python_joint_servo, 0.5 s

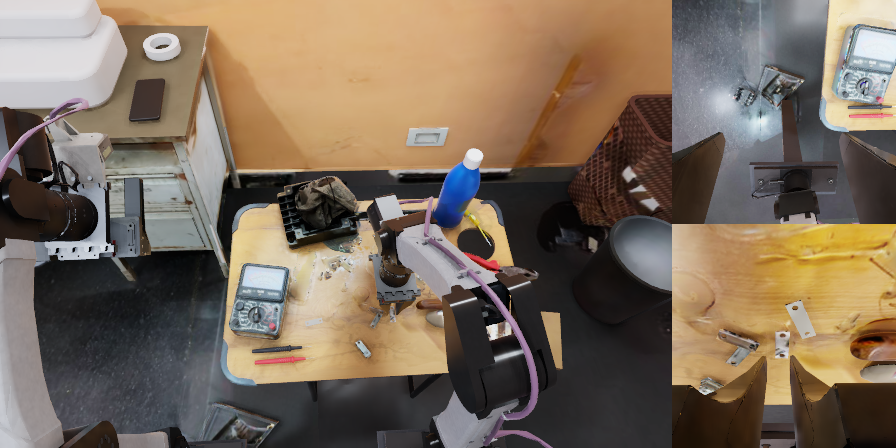R joints 14 102 64 -52 0 12, 262 -161 27, 1 0 -100, 3 -100 0, 17. L joints 10 87 111 -88 6 9, 278 266 304, 46 -3 -89, -1 -100 3, 87. Camera -7 -30 847, 49 -3 -87, -5 -100 1
right.servo_j([0.237, 1.775, 1.110, -0.899, 0.007, 0.202])
right.gripper.move(0.017)
left.servo_j([0.182, 1.512, 1.937, -1.532, 0.106, 0.153])
left.gripper.move(0.087)

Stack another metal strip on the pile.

right.servo_j([0.228, 1.785, 1.103, -0.889, 0.005, 0.207])
right.gripper.move(0.016)
